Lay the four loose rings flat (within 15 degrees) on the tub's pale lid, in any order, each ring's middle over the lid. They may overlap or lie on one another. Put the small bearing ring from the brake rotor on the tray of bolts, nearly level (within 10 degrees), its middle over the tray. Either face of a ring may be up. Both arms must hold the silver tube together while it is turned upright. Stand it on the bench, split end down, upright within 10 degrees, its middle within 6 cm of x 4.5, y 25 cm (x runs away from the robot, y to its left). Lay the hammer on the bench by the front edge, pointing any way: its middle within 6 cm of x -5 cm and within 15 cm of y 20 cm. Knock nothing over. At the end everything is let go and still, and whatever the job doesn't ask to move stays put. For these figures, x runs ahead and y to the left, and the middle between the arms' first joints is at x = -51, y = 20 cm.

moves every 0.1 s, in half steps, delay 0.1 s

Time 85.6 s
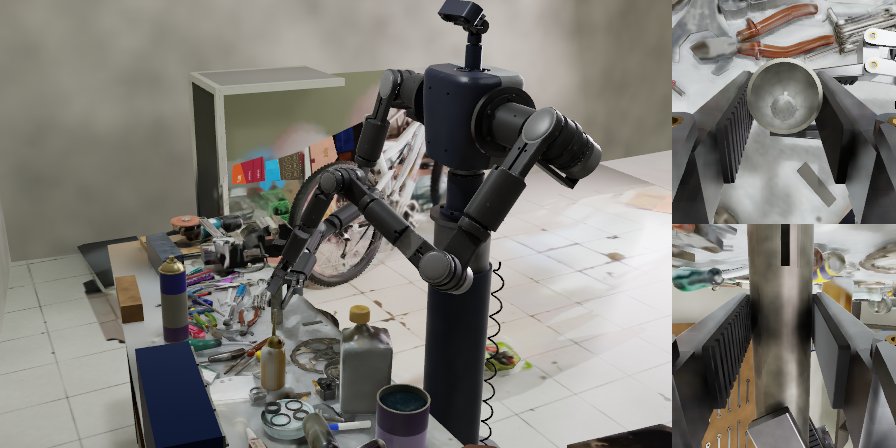C519 R462700674472526408596505472030e526675824 L461688675458588522530491595030e555647611

R504504495494502498500 L505506504496502499500
R501502496494502498500 L502502501496502500500
R500502496494502500500 L502502501494502500500
R502504494494504500500 L502502501494502500500e499506521
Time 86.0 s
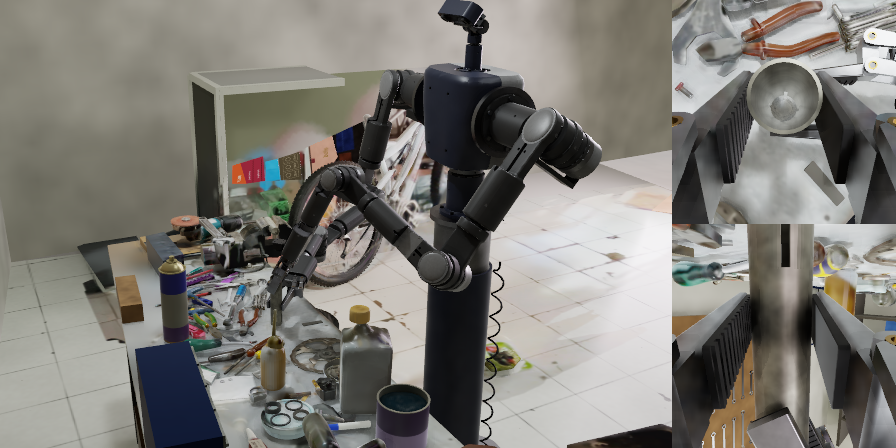C519 R462701673471522407596504471030e532676820 L461689675458589518532495595030e555649615

R502502494492504499500 L500502500494502500500e500510523
R504502495492502497500 L501504503496502499500
R504504495494502498500 L502504501496502500500
R501502496494502500500 L502502501494502500500
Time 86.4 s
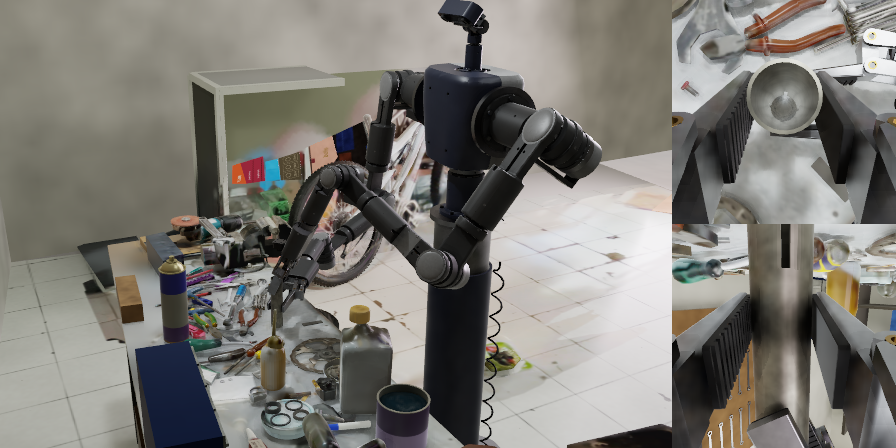C519 R462701672469517407595503469030e539678816 L461689674458590515534499594030e554649618

R500500496494502500500 L502502501494502500500
Le500508517
Le503510516
L502502505
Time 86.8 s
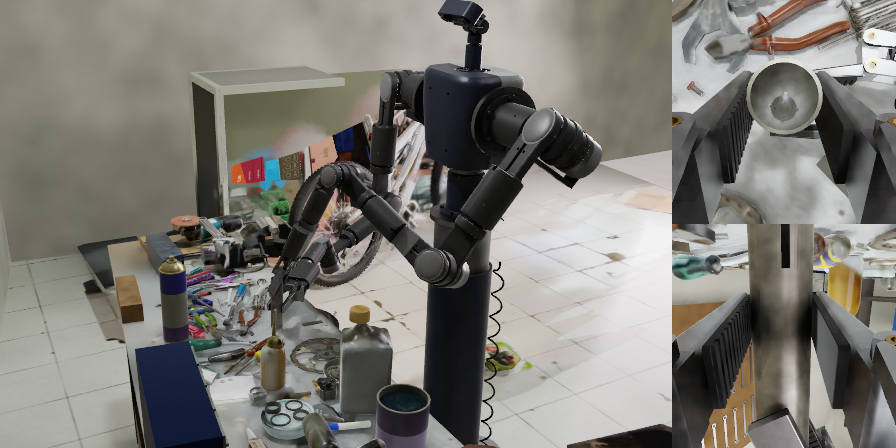C519 R462701672468515406595502468030e543678812 L461689674458590513535503594030e554649619

hold
hold
R501502498 L500502500
L500504500
R500502500 L500504500
